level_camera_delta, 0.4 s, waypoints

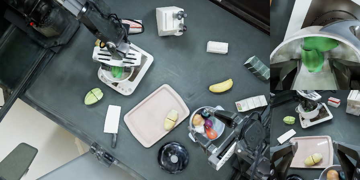R 173 527 -30, -63 54 56, 73 19 65, 65. L -70 682 142, -6 99 -14, 99 4 -12, 46. Camera 731, -1 99 10, 100 1 0

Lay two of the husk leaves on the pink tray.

R500500500500500500500 L503502500497500494501
